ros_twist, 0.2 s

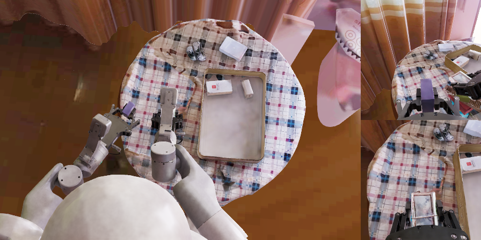R 431 57 120, 69 12 -71, 18 -98 0, 43. L 407 165 159, 91 -33 -25, -34 -94 0, 18. Camera 73 -50 1295, 28 6 -96, 20 -98 0

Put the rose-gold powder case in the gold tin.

right_twist: {linear: {x: 0.002, y: 0.002, z: 0.066}, angular: {x: 0.00, y: 0.00, z: 0.00}}
right_gripper: {position: 0.037}
left_twist: {linear: {x: 0.000, y: 0.000, z: 0.000}, angular: {x: 0.00, y: 0.00, z: 0.00}}
left_gripper: {position: 0.011}
